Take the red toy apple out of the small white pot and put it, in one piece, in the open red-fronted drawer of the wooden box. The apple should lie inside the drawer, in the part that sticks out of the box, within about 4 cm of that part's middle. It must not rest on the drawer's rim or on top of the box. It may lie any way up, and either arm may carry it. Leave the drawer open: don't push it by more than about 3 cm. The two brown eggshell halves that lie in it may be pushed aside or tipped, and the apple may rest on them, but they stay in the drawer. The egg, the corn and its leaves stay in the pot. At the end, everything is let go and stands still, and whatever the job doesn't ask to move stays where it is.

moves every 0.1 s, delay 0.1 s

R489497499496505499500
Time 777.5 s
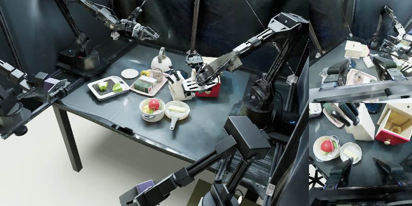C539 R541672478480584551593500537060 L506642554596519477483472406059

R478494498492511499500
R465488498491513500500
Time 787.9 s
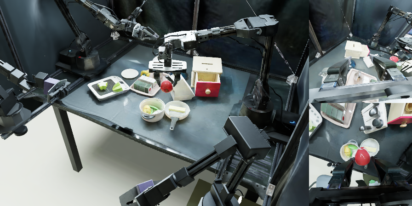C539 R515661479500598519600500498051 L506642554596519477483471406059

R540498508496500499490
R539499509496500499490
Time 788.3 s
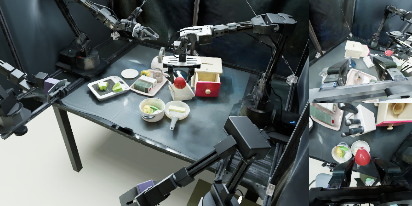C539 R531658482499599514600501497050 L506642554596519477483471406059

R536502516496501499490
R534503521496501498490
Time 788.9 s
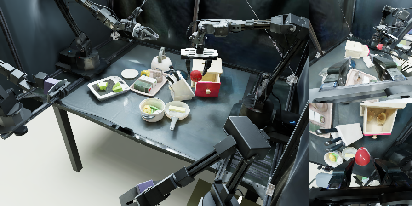C539 R548657493499600509600502496050 L506642554596519477483471406059

R526508529495501498490
R525511530495501499490
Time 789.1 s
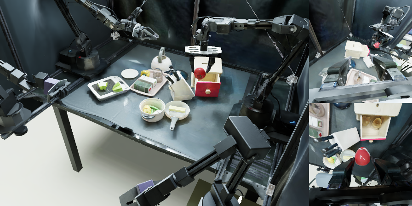C539 R554657500499600506600501496050 L506642554596519477483471406059

R522513529495501499490
R518514525495501499490
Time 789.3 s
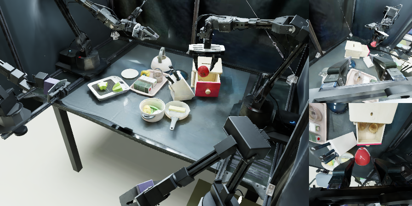C539 R557658504499600505600502496050 L506642554596519477483471406059

R513513519495501498490
R510515515496500498490
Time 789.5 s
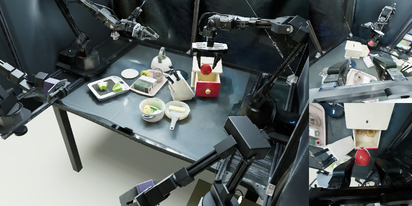C539 R561659509498600503600502494050 L506642554596519477483471406059

R507516513496500498490
R505516511497500498490
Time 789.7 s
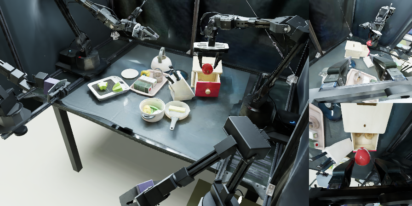C539 R563660511498600503600502495050 L506642554596519477483471406059

R504515509497500498490
R503514507497500499490
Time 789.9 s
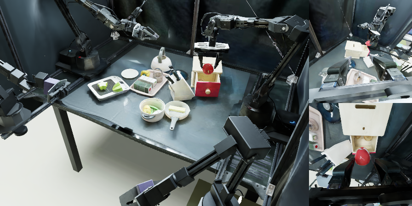C539 R564661513498600502600502494050 L506642554596519477483471406059

R503513506497500499490
R503513505496500498490
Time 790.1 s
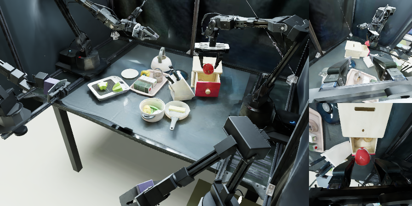C539 R565662514498600503600502494050 L506642554596519477483471406059

R502513504496499498490
R502512504497500498490
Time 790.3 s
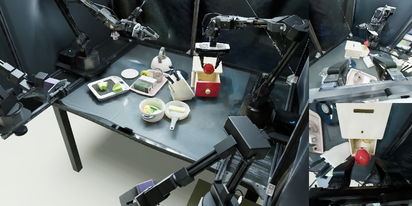C539 R565662515499600502600502494050 L506642554596519477483471406059

R501511504497500499490
R501511503497500499490
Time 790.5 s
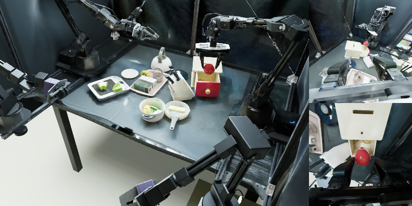C539 R566663516499600502600501494050 L506642554596519477483471406059

R500510502497500499490
R500510500497500498490
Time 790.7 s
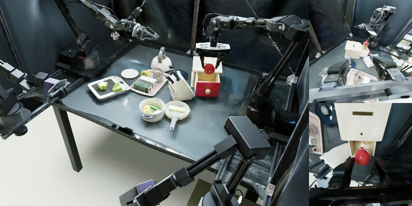C539 R566663516498600502600502494050 L506642554596519477483471406059

R499509499497499498490
R499509499497499499490
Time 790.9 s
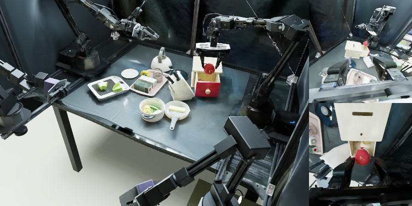C539 R566663516498600502600502494050 L506642554596519477483471406059

R499509499497500499490
R498509499497500498490
R499508500497500498490
